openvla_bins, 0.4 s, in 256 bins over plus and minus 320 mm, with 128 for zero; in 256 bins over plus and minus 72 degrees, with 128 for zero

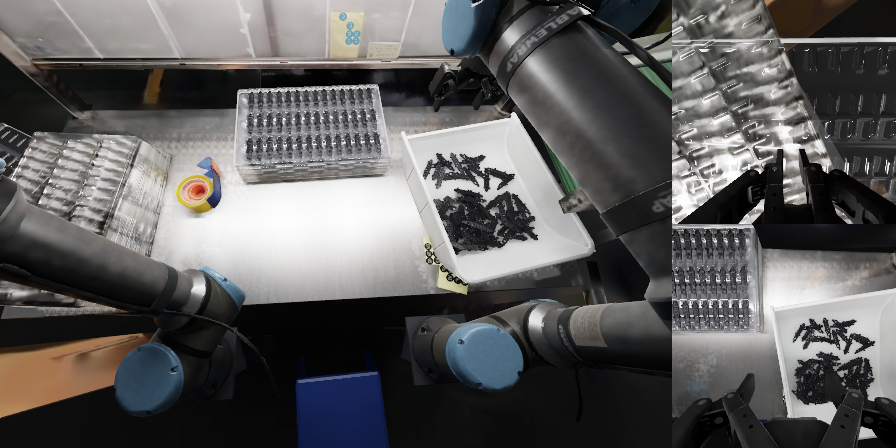R 268 -261 602, -3 35 93, 100 -7 6, 87. L -831 -87 670, -3 36 93, -90 -41 13, 22. Camera 772, 3 -36 -93

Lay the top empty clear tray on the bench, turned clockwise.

128 128 128 128 128 128 254 128 129 131 128 128 128 66
